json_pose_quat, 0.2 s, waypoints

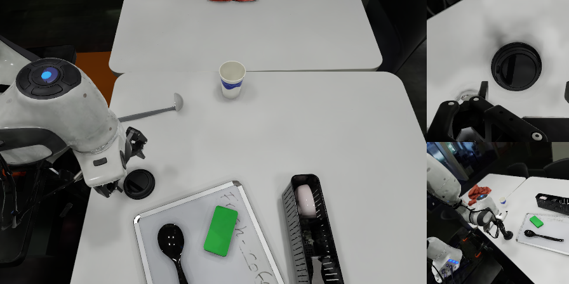R 395 -123 79, 1 1 -100, 50 86 2, 88. Camera 585 -363 682, 1 46 -89, 100 -5 -1
{"arm": {"position": [0.395, -0.123, 0.079], "rotation": [0.005, 0.261, 0.965, 0.007], "gripper": 0.088}}

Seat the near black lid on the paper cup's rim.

{"arm": {"position": [0.396, -0.123, 0.065], "rotation": [-0.002, 0.278, 0.960, 0.001]}}
